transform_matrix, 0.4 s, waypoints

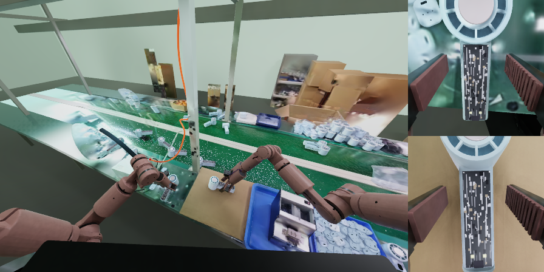R 498 -78 36, 11 45 -89, 97 -22 0, 62. L 471 218 40, 29 -10 -95, -30 -95 1, 62. Base. Camera 52 0 707, 81 4 -59, 4 -100 -1
right matrix: 0.197 0.975 0.106 0.498 0.863 -0.224 0.453 -0.078 0.466 0.002 -0.885 0.036; gripper: 0.062
left matrix: 0.908 -0.303 0.290 0.471 -0.286 -0.953 -0.103 0.218 0.308 0.010 -0.951 0.040; gripper: 0.062
base: 0.000 0.000 0.000

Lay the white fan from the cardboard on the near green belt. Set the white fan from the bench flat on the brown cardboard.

right matrix: 0.201 0.975 0.099 0.498 0.866 -0.224 0.447 -0.078 0.458 -0.004 -0.889 0.036; gripper: 0.022
left matrix: 0.907 -0.304 0.290 0.470 -0.286 -0.953 -0.103 0.219 0.308 0.010 -0.951 0.030; gripper: 0.022
